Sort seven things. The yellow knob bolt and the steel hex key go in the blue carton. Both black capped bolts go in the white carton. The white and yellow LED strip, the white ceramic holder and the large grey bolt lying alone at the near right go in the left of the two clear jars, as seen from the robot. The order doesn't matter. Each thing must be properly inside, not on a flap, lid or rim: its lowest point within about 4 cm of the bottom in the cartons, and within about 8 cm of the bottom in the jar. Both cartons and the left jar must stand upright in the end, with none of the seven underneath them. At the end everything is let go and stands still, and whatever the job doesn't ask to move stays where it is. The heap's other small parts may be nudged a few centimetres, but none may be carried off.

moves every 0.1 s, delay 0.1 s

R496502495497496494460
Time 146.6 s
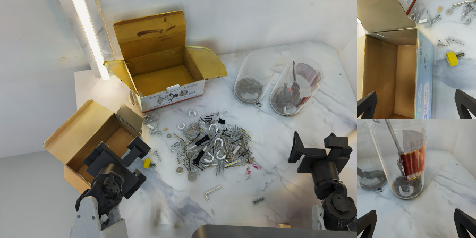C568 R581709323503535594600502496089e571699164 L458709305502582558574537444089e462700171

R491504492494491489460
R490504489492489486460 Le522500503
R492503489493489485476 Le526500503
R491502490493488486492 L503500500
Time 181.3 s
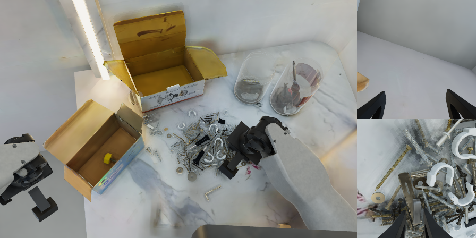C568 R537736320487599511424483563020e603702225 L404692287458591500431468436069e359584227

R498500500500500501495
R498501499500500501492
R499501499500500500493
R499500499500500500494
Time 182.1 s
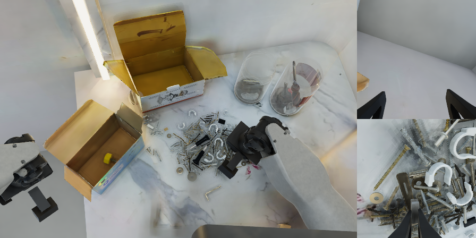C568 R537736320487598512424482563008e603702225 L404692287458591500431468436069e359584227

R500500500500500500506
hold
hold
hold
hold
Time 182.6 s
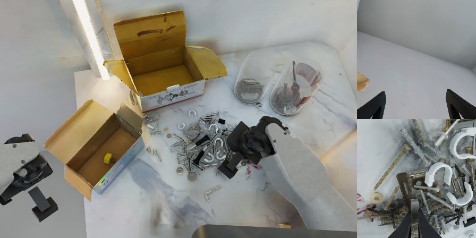C568 R537736320487598512424482563008e603702225 L404692287458591500431468436069e359584227

R499477501504500506500
R499454501508500511500
R500464500507500508500
R503490499e513495501
R500505496e509497502
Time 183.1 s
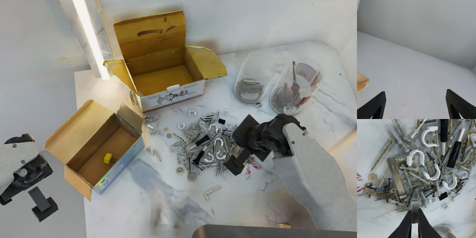C568 R536723321477595520427469561008e605702224 L404692287458591500431468436069e359584227

R501503498
R503499503
R502499502
hold
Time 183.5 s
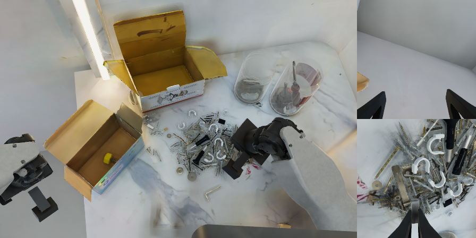C568 R535725320477596519427470561008e607701223 L404692287458591500431468436069e359584227

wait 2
R502489509500508502500
R503480517501516505500
R503473521503519506500
R499473519503518505500e496499512
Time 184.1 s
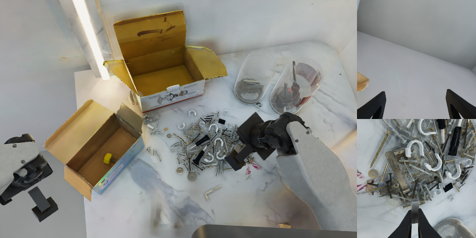C568 R540721325478595523438468572008e606701224 L404692287458591500431468436069e359584227

R496474517503518505500e499497515
R501473520504518503500
R505473521505519502500
R503474519504519502500
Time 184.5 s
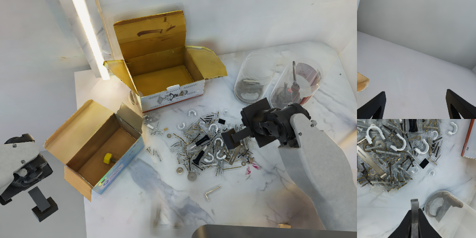C568 R541711333482592534461461584008e604701229 L404692287458591500431468436069e359584227

R497475517504519503500e492498517
R497477517505519502500e495496519
R501478518506518500500
R504480518506519499500
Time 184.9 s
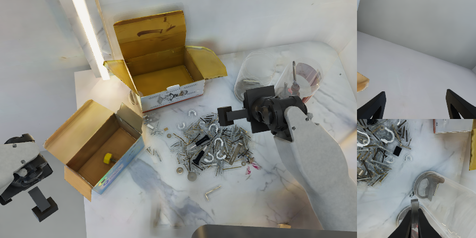C568 R540703339489590543483456588008e600701234 L404692287458591500431468436069e359584227

R502479522504515500500
R499475527503511500500e488493530
R502481534502506500500e491490532
R505486538
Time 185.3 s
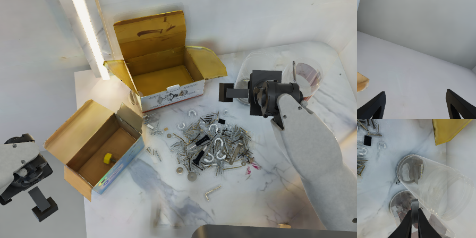C568 R544694349502587550503450587008e596699244 L404692287458591500431468436069e359584227

R506493537
R502497522
R501500522
R502504528
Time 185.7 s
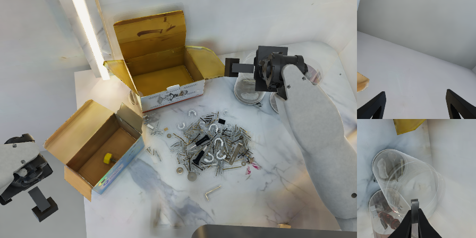C568 R548691361503586551504449586008e595696253 L404692287458591500431468436069e359584227

R501507522e501492515
R501511516497500500500e503493512
R500519513495499500500
R501527513494500500500
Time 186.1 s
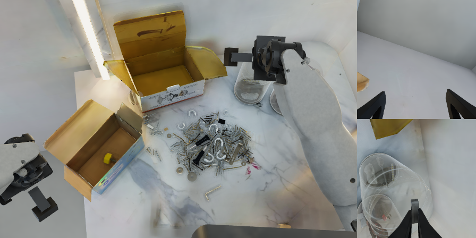C568 R548694369502587549504451587008e594694257 L404692287458591500431468436069e359584227

R500531510494500500500
R497518504497500501514
R496507500499500501509e501499501
R496501498e503499501
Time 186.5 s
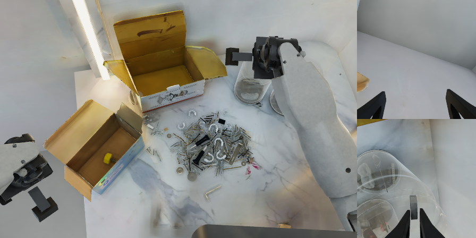C568 R550704373503590543504457590011e593693259 L404692287458591500431468436069e359584227

R498500499
hold
hold
R500485494502500500500
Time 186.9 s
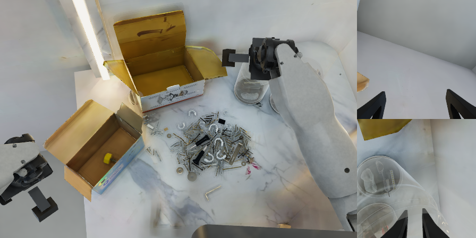C568 R548705372502590543504457590017e593693259 L404692287458591500431468436069e359584227

R499471489504499500500
R499471489511499500500
R500480492515499500500
R496490479512498500517e515509476
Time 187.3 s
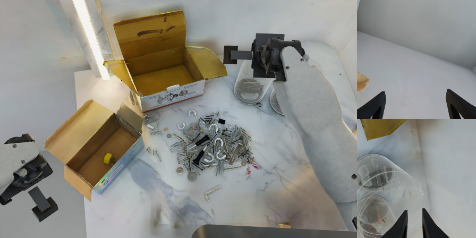C568 R547692371501584554503446584017e596693257 L404692287458591500431468436069e359584227

R492498469507498500517e514509474
R492499472505498499510
R493498479504499500500
R494499483503499500500
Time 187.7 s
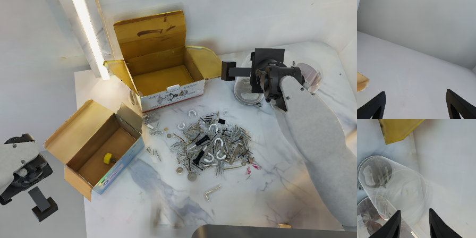C568 R545690363501578562501438578032e599696249 L404692287458591500431468436069e359584227

R496500485
R497501487501499500500
R496502489e495506488
R497502490501499500500e493507488
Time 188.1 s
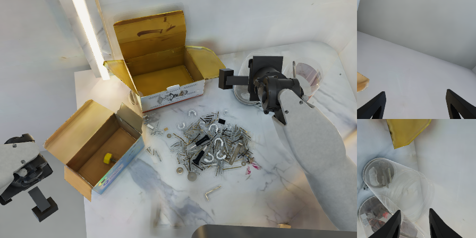C568 R543688358500576566501434576033e601697246 L404692287458591500431468436069e359584227

R495503490
R494502490
R495500492501499500500
R496500494
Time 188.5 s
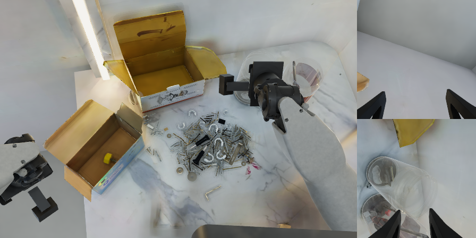C568 R543688355500574567500433574033e600699242 L404692287458591500431468436069e359584227

R497503495e494504493
R499503497e494504495
R497503497
R497502498
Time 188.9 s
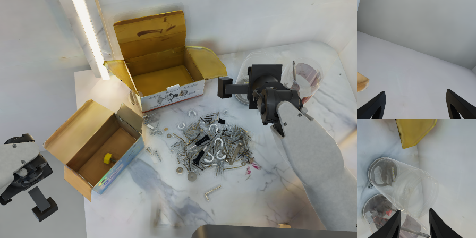C568 R542688353500574567499433574033e599700241 L404692287458591500431468436069e359584227

R498502499
R499501499
R499501499
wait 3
R495508492498498499500e500501496
R482528473492493497500e502503488
R467553445484487495500e505505478
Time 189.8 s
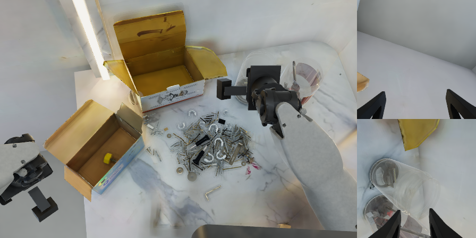C568 R542689353500574567499433574033e598700240 L404692287458591500431468436069e359584227

R457573416477481493500e508507468
R460578397474479492500e510507462
R471572391474479492500e512505461
R479559396476481492500e512503464
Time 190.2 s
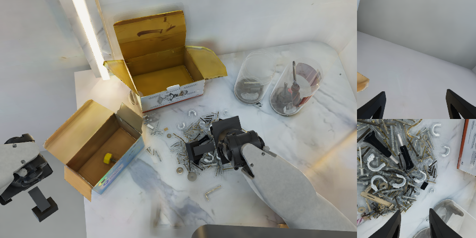C568 R521717317491592537470462588033e599703228 L404692287458591500431468436069e359584227

R488542413481484493500e510501471
R495523446489490496500e507500482
R501508481496497499500e505499493
R504501501
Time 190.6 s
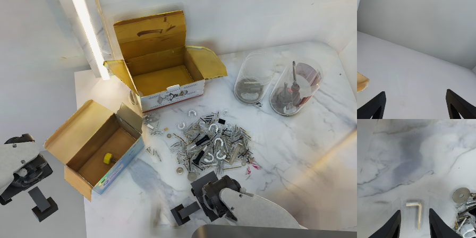C568 R513733285493599511451486586033e602704217 L404692287458591500431468436069e359584227

R503499504
R502500502
R502500502
R502500502
R502500502
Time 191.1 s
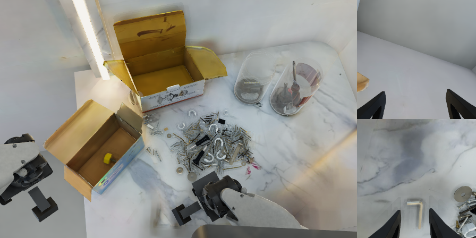C568 R514733286493599512451486586033e602703217 L404692287458591500431468436069e359584227

R501499501
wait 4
R500503501499500499500
R500506501497500498500
R500507502497500498500
R500508502496500498500e504497517
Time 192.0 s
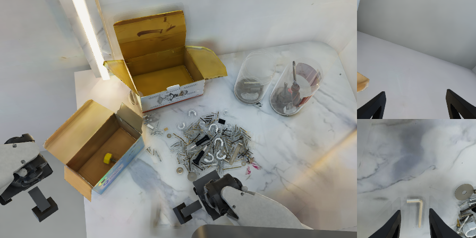C568 R515734287494599511451488586033e603703218 L404692287458591500431468436069e359584227

R499507501496500498500e506495520
R501506505497500497500
R504507506498501497500
R502507502498500498500
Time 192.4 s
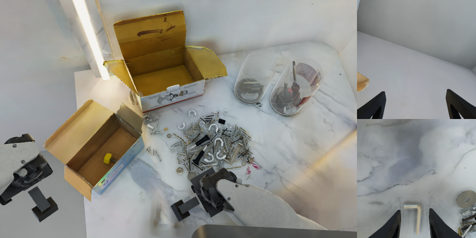C568 R514735287496600506450493586033e603702223 L404692287458591500431468436069e359584227

R499507499e508494515
R498508499e511493517
R502504504
R500500500500500500500
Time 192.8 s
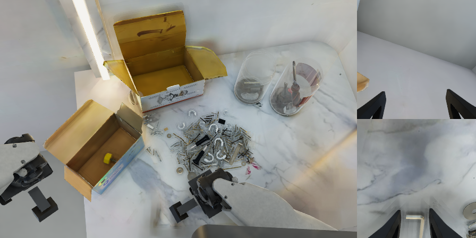C568 R513738287497600503449496586033e605701228 L404692287458591500431468436069e359584227

R500500500500500500500
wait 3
R499501496
R498500494
R499500496e508495510
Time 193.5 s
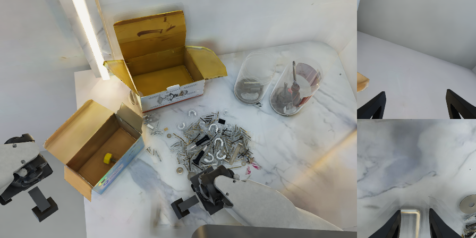C568 R514738288497600504450495587033e606700229 L404692287458591500431468436069e359584227

R499502497e510493514
R501503498
R502503502
R501502501500500500495
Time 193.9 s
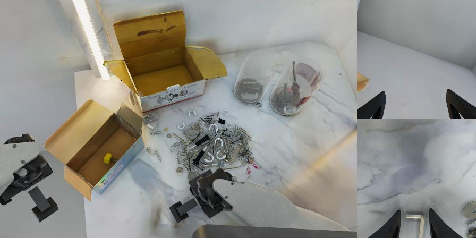C568 R513738286497600503450496586033e608699232 L404692287458591500431468436069e359584227

R501502501500500500495e505496507
R501502501500500500492e504496507
R501502502501500500492
R501501502501501499492
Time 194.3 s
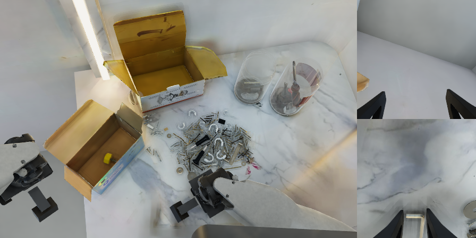C568 R514738286497600503450496586024e609698233 L404692287458591500431468436069e359584227

R500501499500500500492
R500501499500500500492
R499501499500500500492
R500501499499500500495
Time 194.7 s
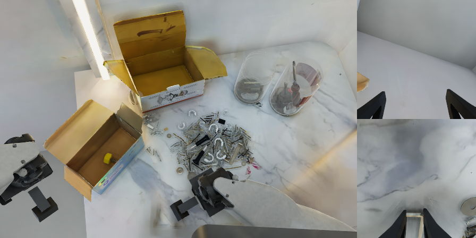C568 R514738287497600504450495587019e609698233 L404692287458591500431468436069e359584227

R500501499499500500506
R500478500506500504500
R499454501512500508500
R501463500510500506500
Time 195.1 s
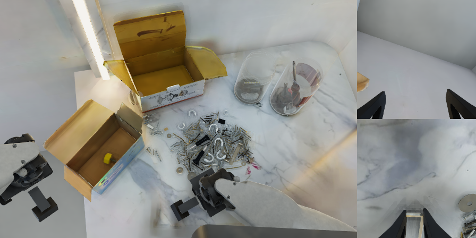C568 R514737287496600506451493587019e610698233 L404692287458591500431468436069e359584227

R501486500503500502500
R502501501
hold
hold
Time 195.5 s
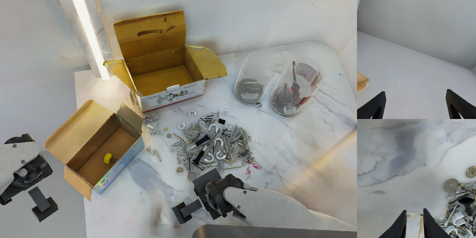C568 R514728287491599515451483585019e613697233 L404692287458591500431468436069e359584227

R500498500
hold
R487493505502498501500
R475487510504496502500
R467482514505495503500
R475484512504496503500
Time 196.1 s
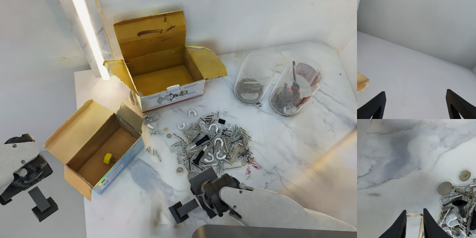C568 R510726289490598517449480584019e611697235 L404692287458591500431468436069e359584227

R478485512504497502500e488496523
R473485512504496502500e485495527
R469481517505495503500
R478483516504497503500
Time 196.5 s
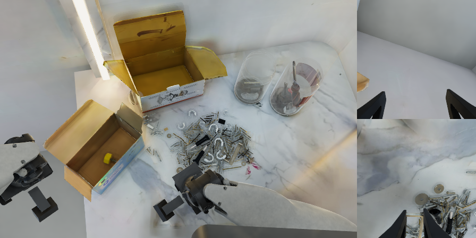C568 R500722292487597520444476580019e605697243 L404692287458591500431468436069e359584227

R476485511504496503500
R472486512505495503500e484495522
R467483515505495504500e481492527
R478485513504497503500
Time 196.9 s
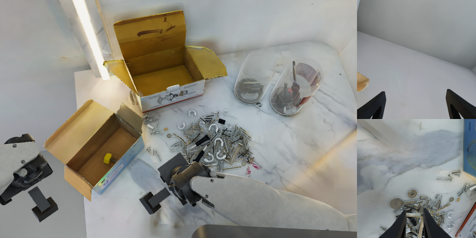C568 R490717297482595524441470575019e598696249 L404692287458591500431468436069e359584227

R477485514503497503500
R472487513502495502500
R466487514502494502500e475489528
R475487510502496502500e485487527
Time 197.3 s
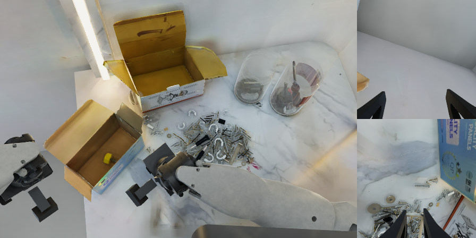C568 R481713302478594526438466571019e592695257 L404692287458591500431468436069e359584227

R477488513500497499500
R471490517499497497500
R465493516497496496500
R473489509499497499500e478482528
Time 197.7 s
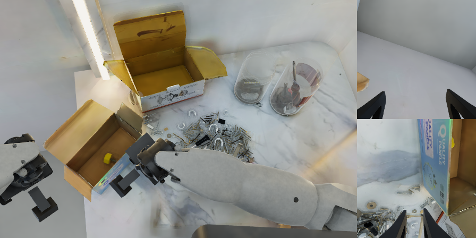C568 R472711307479595523434469568019e583690266 L404692287458591500431468436069e359584227

R474491509499496499500e481479529
R472494514498495497500
R469495522498497497500
R462496515498495498500e465480522
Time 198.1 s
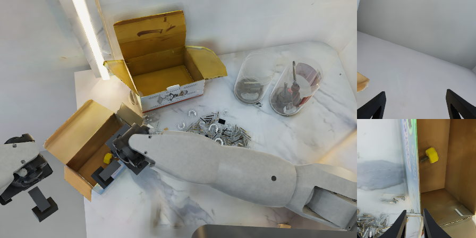C568 R462710312481597518429474566019e573684276 L404692287458591500431468436069e359584227

R461499511499493499500e467478522
R476498510501496499500
R490509508498500496500
R494523502494499493500e485489509
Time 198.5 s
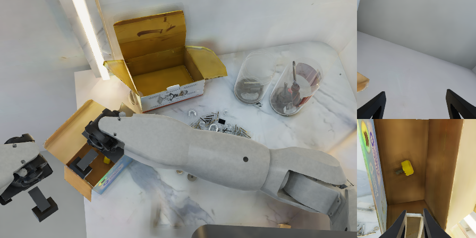C568 R449710316482597515425476562019e562678282 L404692287458591500431468436069e359584227

R497534502493500491500e485488510
R499532503495500491500
R497526505496500493500
R496528500495499493500
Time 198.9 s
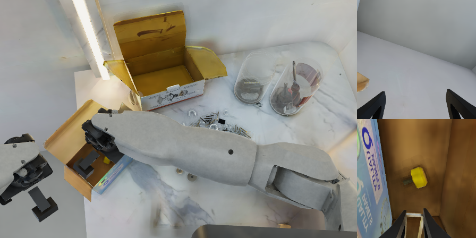C568 R450725316494600505423492564019e558676284 L404692287458591500431468436069e359584227

R496517498497499496514e489493504
R497505499499500498509e496492506
R498496502
R498493507
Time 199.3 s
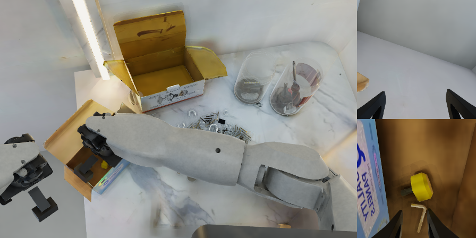C568 R450732314500600500422500563029e554675284 L404692287458591500431468436069e359584227

R499496503
R499498501
R499477501501500501500
R499455501
